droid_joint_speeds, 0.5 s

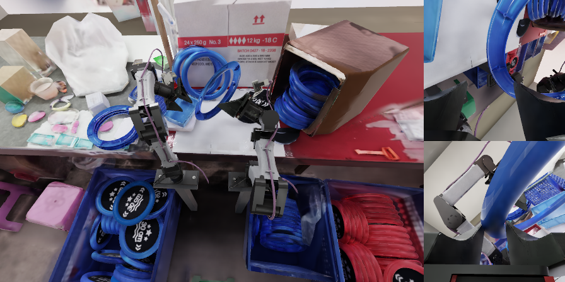R joints -4 42 26 53 -63 77, 188 -35 344, 42 86 27, 73 -15 -66, 35. L joints 17 94 94 -88 48 9, 279 146 241, 23 -70 -68, 2 -69 72, 77. Camera -299 -40 866, 52 6 -85, 5 -100 -4

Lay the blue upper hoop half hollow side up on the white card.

[0.00, 0.00, 0.00, 0.00, 0.00, 0.00, 1.00, -0.09, 0.00, -0.12, 0.22, -0.01, -0.15, 0.11]
